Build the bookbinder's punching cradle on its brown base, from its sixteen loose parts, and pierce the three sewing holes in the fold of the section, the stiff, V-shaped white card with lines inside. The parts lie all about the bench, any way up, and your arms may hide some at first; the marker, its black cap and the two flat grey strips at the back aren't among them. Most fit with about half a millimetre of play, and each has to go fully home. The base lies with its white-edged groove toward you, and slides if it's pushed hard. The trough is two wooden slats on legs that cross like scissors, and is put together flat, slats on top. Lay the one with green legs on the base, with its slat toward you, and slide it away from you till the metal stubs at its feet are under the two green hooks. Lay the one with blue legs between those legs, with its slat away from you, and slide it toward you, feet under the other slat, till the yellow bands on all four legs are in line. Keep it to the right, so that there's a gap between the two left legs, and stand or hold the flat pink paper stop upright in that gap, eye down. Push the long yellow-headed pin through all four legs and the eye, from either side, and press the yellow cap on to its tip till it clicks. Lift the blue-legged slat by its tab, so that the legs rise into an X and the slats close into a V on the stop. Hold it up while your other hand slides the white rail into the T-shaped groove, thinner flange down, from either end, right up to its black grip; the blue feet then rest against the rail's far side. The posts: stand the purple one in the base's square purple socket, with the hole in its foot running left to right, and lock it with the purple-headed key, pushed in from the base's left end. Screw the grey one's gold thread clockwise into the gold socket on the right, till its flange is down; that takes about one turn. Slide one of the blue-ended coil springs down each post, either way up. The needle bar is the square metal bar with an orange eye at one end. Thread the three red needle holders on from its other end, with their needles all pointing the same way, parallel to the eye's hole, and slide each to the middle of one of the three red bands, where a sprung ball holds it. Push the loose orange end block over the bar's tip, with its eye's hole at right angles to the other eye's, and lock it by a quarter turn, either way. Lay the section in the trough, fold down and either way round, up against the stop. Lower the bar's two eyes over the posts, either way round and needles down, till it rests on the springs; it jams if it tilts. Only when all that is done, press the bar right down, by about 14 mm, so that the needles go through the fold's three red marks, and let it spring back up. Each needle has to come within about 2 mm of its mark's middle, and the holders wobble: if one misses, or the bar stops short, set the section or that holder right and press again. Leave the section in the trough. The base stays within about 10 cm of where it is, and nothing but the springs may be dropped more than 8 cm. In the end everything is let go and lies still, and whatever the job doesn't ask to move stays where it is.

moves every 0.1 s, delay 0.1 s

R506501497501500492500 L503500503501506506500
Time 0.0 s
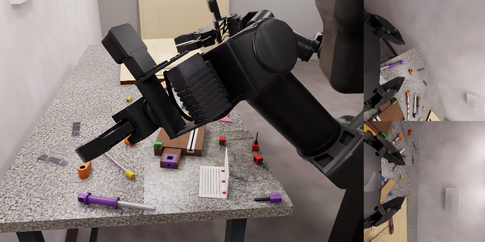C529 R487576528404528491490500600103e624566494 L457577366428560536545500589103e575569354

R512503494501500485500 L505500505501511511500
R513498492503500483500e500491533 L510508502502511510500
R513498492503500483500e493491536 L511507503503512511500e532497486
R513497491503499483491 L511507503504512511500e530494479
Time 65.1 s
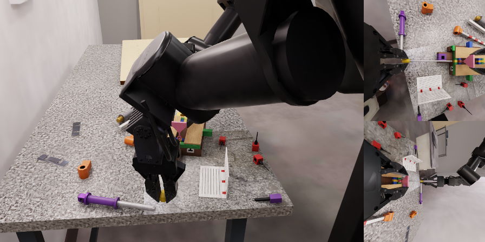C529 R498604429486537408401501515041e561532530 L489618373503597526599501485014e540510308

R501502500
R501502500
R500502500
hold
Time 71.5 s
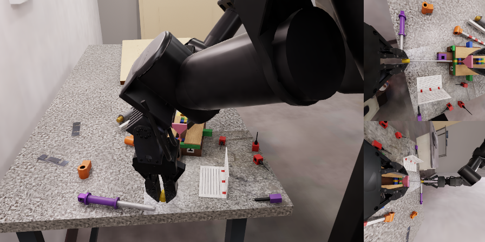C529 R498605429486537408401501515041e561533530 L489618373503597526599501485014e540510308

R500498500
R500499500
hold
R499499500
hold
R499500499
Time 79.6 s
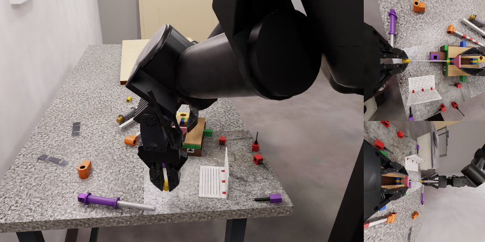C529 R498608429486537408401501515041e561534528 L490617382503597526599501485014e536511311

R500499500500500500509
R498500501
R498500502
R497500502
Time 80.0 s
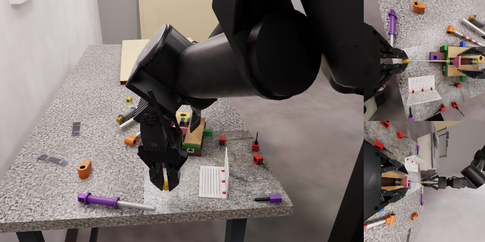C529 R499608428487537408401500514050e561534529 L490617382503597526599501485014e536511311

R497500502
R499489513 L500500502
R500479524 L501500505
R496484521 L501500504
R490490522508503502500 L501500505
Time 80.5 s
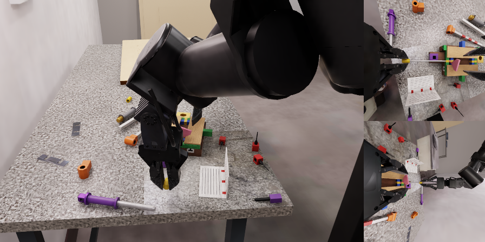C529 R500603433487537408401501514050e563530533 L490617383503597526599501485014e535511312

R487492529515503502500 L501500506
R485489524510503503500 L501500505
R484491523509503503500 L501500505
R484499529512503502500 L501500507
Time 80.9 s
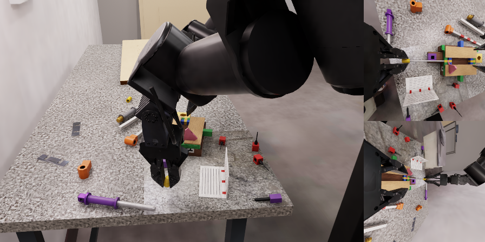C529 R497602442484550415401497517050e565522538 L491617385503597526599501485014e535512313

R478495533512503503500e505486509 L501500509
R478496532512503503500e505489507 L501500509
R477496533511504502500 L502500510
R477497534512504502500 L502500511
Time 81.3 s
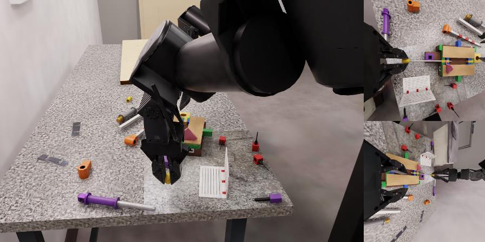C529 R491602454480564425402492519050e566517541 L491617389503597526599501485014e533512314

R484496522507502502500 L501500507
R485496520507502503500 L501500509
R481501530510503502500 L502500512
R476499535512503503500 L502500515
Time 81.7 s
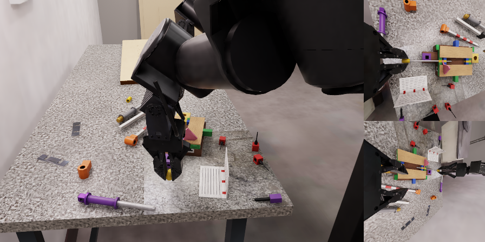C529 R485603464477572435403488520050e565514542 L492617392503597526599501486014e531513316

R483498523508502502500 L501500509
R484499521507502502500 L502500512
R481502529510503502500e497499499 L503500516
R477501535512504502500 L503500521
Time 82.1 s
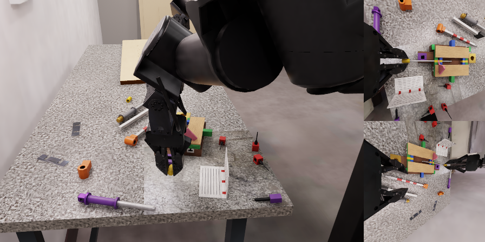C529 R479604474474580446404483521050e564511542 L493617397503597526599501486014e529514319

R484498519507503502500 L502500513
R484500520507502502495 L502500513
R480502528510502502495 L502501516
R476502534512503502500 L503500521e494512513
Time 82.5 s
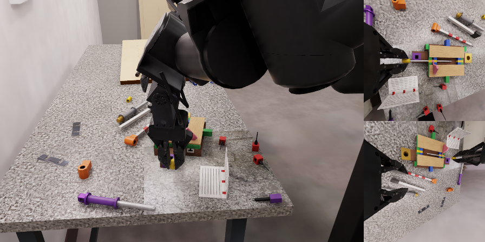C529 R472605484471586457405479521048e562510541 L493617403503597526599501485014e526516322

R484499521508502502500 L502500513e498510508
R485500521508502502500 L501501507
R481503528511503502500 L500502502
R477503532512504502500 L500502501
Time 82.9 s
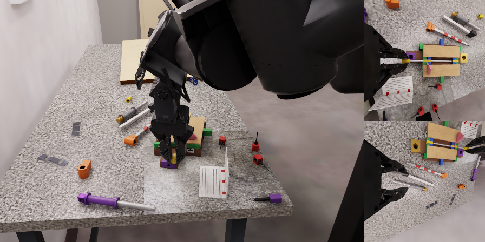C529 R466607494469590471406474520046e558509539 L494617408503597526599501485014e525519325

R477504532513503502500e489505490 L499501501
R478505530512503502500e490506489 L499500501
R483505522509503502500 L499500501
R489504517507502501500
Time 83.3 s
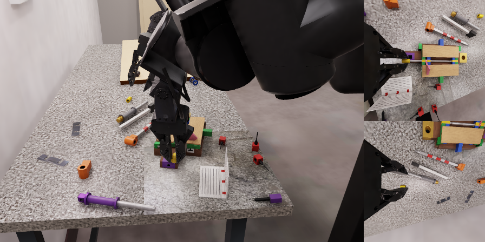C529 R458609506466593488407469519046e554510535 L494617409503597526599501485014e525519326

R490504514507502501500 L499499500
R489504513508502502500 L500499500
R489504510507502502500
R491503510505502501500
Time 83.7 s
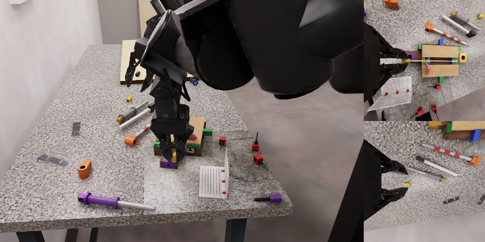C529 R454612511465594498408466517046e550511531 L494617409503597526599501485014e525519326

R493502509504502501500 L500500501
R495503508504502501500
R495503507504501501500 L500499501
R497502505
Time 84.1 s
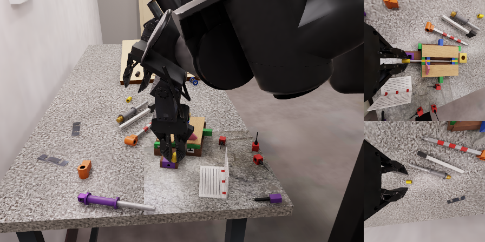C529 R452613513464593505408464517046e548511529 L494617409503597526599501485014e525519326

R498500504 L501500501
R499500504 L502501502
R499499503 L501501503
R499499503 L500501504
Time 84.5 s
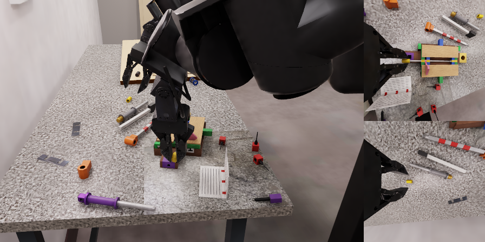C529 R452613514464593506408464516046e548512528 L494617409503597526599501485014e524519326

R498499503 L500500503
R498499503
R499499503
R499499502
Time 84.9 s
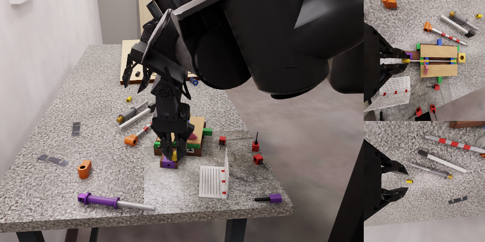C529 R452613514464593506408463516046e548512528 L495617410503597526599501485014e524519327

R499499502
R499499502
R499499502
R499499502
R499499502
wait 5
L500501502
L501501504
L501499504
L501499503
L501500503
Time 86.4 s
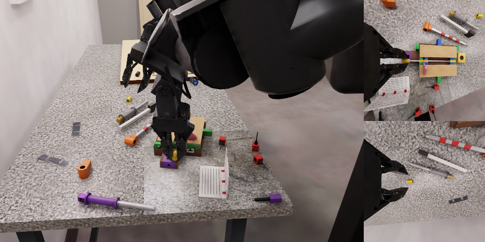C529 R452613515464593506408463516046e548512528 L495617411503597525599501485014e524520328

L501500504
L501501504
L501501504
L501500503
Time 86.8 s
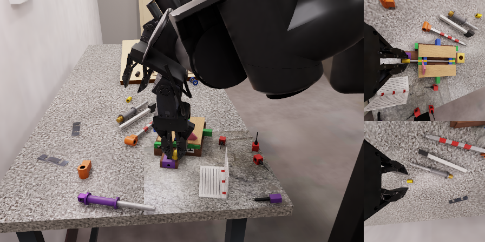C529 R452613515464593506408463516046e548512528 L495617412503597526599501485014e523520329

L500500503
hold
hold
hold
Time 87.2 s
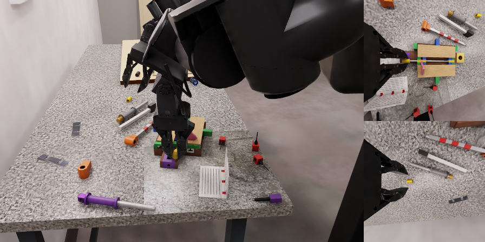C529 R452613515464593506408463516046e548512528 L495617413503597526599501485014e523520329

hold
L501500502
L501500505
L501499507
L501500508
L501500508
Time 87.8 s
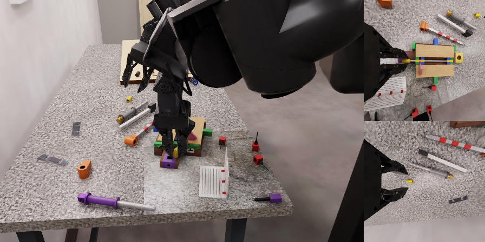C529 R452613515464593506408463516046e548512528 L495617415503597526599501485014e522521331

L501500509
L501500508
L501499506
L501499505
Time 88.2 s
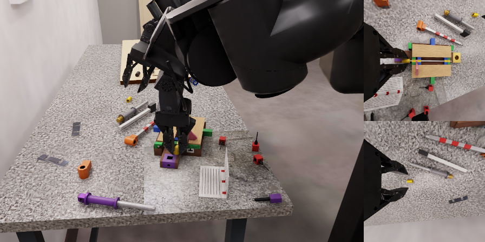C529 R451613515464593506408463516046e548512528 L496617418503597526599501485014e521522333

L501500505
L501500506
L501500504
hold
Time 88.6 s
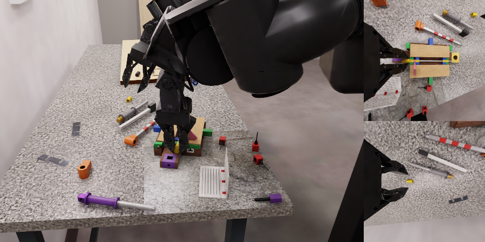C529 R451613515464593506408463516046e548512528 L496617420503597526599501485014e521522335

hold
hold
R498506501500500498483
R496510503499501496483
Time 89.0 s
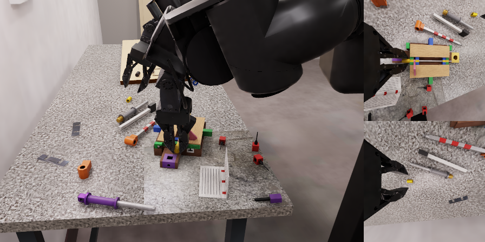C529 R451613515464593506408464517044e547512527 L496617420503597525599501485014e521522335

R496512501499501495487
R498511501499501496495
R498509499499500496500
R499509500499500496500
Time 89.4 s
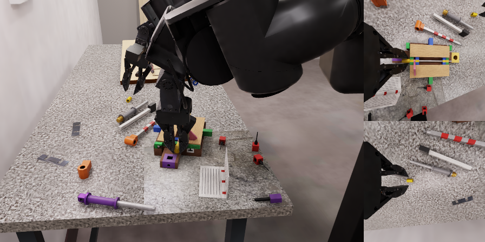C529 R449617517469595506407469518030e544514522 L496617420503597525599501485014e521522335

R498508499499500497500
R499509500499501497500
R500507499
R501504498
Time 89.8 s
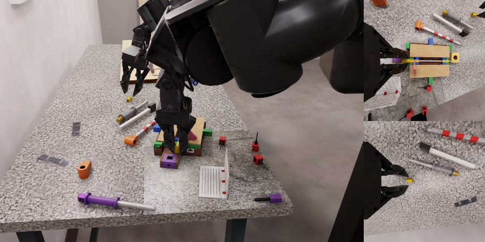C529 R448619518473596505406472519030e542516518 L496617420503597525599501485014e521522335

R501502497
R501501497
R501501496
R501502496
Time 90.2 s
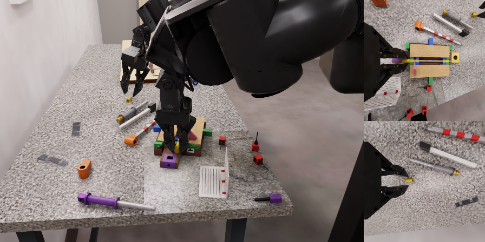C529 R448620518473596505406472519030e542517517 L496617420503597525599501485014e521522335

R501502496
R501501496
R502501497
R502501497
R501501497
R501501498
hold
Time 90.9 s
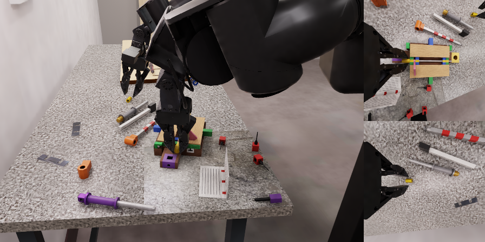C529 R448620517473596505406473519030e542517517 L496617420503597525599501485014e521522335

R501501498
R501501498
R501501498
R501501498
R501501498
hold
R500504499
R499507499
R499508498500499499500
R499508498
R498507500
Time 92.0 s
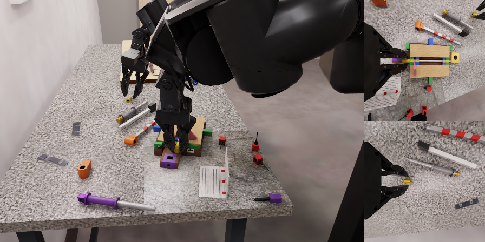C529 R448622517474596504405474519030e541519515 L496617420503597525599501485014e521522335

R499508500
R499505500
R500502499
hold
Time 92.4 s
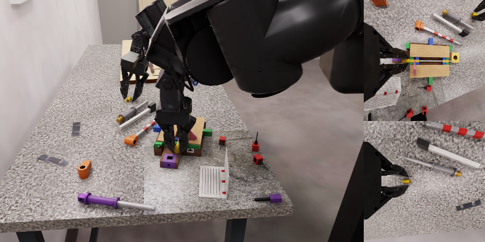C529 R448625517474596504405474519030e540521512 L496617420503597525599501485014e521522335

R500500500500499500471
R500500500500499500471
R500500501501500500480
R500500502501500500485
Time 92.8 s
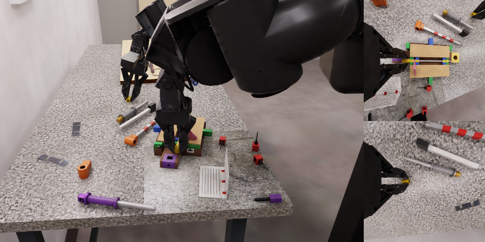C529 R448625516474596504405474518016e540521512 L496617420503597525599501485014e521522335

R500500500500499500485
R500500501500500500485
hold
hold
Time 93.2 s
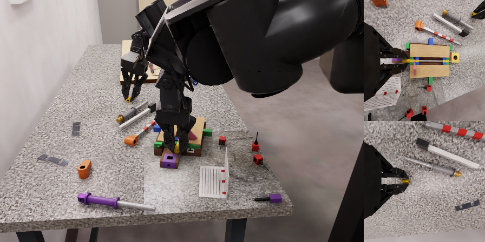C529 R447625516474596504405474518016e540520512 L496617420503597526599501485014e521522335

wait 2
R502489500
R503478499
R511475491
R520479483
